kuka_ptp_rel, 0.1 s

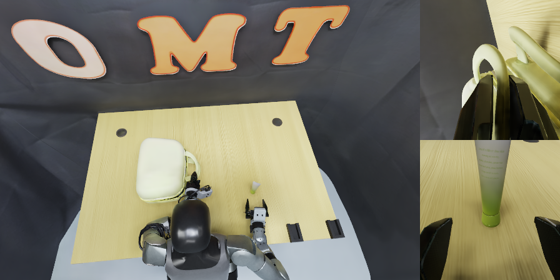R joints 23 -43 16 -8 36 -32 -15, 215 -266 59, 98 -9 -19, -10 -100 0, 65. L joints -45 21 -71 -7 86 65 -41, 346 15 104, 96 -11 -27, -23 28 -93, 10. Camera -84 -29 1156, 50 -3 -86, -5 -100 1

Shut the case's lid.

R: GRIP(65.0)
L: PTP_REL {A1 0.03, A2 -0.31, A3 -0.12, A4 0.63, A5 -0.12, A6 -0.07, A7 0.28}
L: GRIP(4.0)
